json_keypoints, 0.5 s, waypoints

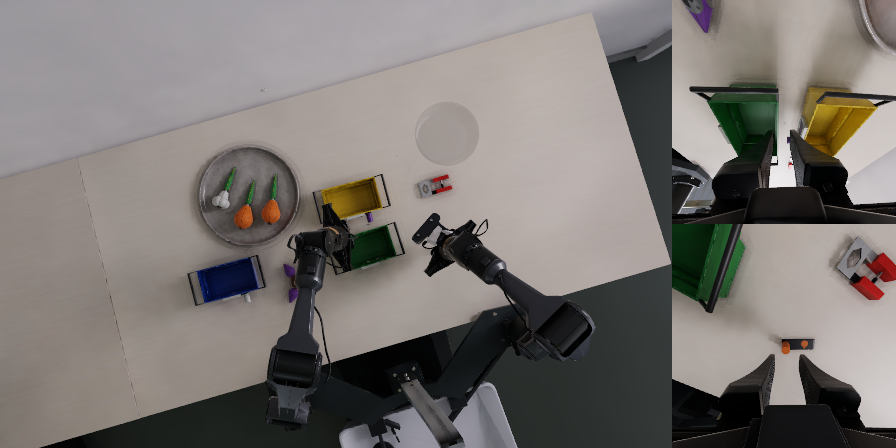R 258 -167 69, 0 0 -100, 53 -85 0, 32. L 356 60 93, 1 -34 -94, 100 5 0, 21. Camera 339 94 1481, 4 -1 -100, -28 -96 0
{"right": {"points": [258.1, -167.1, 189.1, 244.5, -145.3, 69.0, 271.8, -189.5, 69.1]}, "left": {"points": [354.1, 100.4, 205.4, 376.1, 60.4, 92.6, 335.4, 58.6, 92.6]}}

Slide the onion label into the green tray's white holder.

{"right": {"points": [254.5, -168.4, 138.2, 240.3, -146.6, 18.1, 268.6, -190.7, 18.2]}, "left": {"points": [348.8, 88.9, 162.1, 368.9, 47.9, 49.1, 326.9, 47.6, 49.5]}}
